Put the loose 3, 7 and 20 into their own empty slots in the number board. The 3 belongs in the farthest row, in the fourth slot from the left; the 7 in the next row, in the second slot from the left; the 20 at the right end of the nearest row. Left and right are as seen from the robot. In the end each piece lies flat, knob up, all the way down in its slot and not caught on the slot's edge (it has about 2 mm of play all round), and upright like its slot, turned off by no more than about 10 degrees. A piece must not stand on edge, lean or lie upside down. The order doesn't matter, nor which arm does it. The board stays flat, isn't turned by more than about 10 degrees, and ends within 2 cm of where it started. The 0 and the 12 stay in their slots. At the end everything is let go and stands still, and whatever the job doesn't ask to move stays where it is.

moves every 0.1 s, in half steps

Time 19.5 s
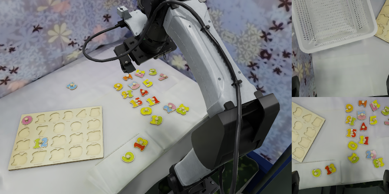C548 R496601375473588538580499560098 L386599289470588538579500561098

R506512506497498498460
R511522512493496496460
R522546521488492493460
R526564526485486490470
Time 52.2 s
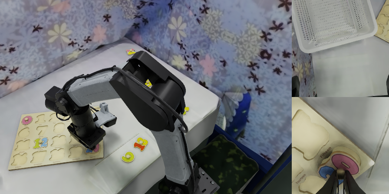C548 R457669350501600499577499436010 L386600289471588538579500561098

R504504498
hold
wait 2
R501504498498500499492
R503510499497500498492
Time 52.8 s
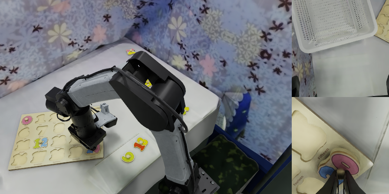C548 R457670350501600499577498436010 L386600289471588538579500561098

R504512498
R504510498498500496492
R501506498
R500504500
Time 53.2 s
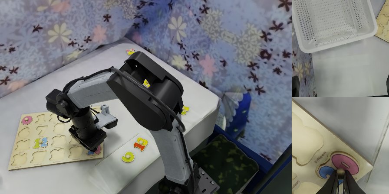C548 R458671350503600498577497436010 L386600289471588538579500561098

hold
hold
hold
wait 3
R499502502498500499520
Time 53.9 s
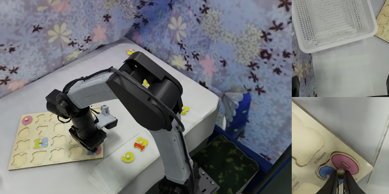C548 R458672350503600498577496436012 L386600289471588538579500561098

R497500501498500499520
R496500502499500502515
R493492503
R493492503
R496492502
R486458508508500514500
R478424512513500525500
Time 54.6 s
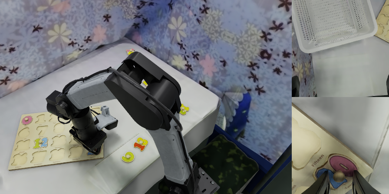C548 R458672350503600498577496436029 L386600289471588538579500561098

R487414527514496523500
R500418540511492516500
R520444558508486505500
R535460572508482498500
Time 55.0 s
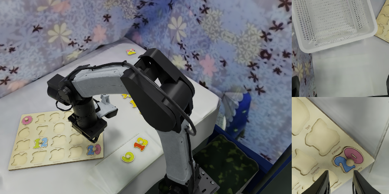C548 R458662356496600502578504438029 L386600289471588538579500561098

R531464567510480499500
R532470570511476498500
R538474574510474495500
R545476583511474493500
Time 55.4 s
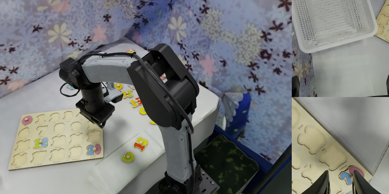C548 R463657367496600505583506444029 L386600289471588538579500561098

R535486565509476494500
R536492563508476491500
R540494568508474491500
R546492581509474489500
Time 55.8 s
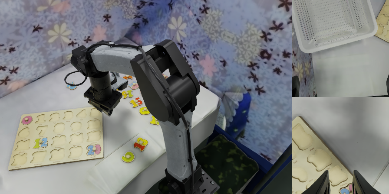C548 R468656378497600509587507452029 L386600289471588538579500561098

R537492561508478491500
R537494561508476491500
R541494566508476491500
R547494579509476489500
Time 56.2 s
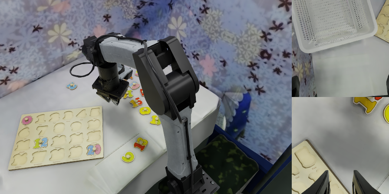C548 R473655389498599512591506460029 L386600289471588538579500561098

R549496583509474489500
R547496582509472489500
R546496574509474489500
R546498574509474489500
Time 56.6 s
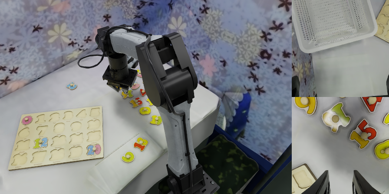C548 R480655401500599515595505469029 L386600289471588538579500561098

R545498578510474492500
R538498571510476492500
R541500571510476492500
R540500575510474492500
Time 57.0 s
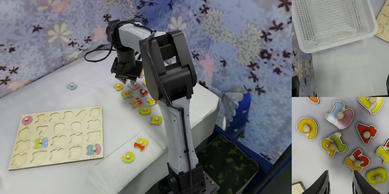C548 R485655410500598519597504478029 L386600289471588538579500561098

R536500563509480494500
R538502564509478494500
R539502570509478494500
R529502556508482495500
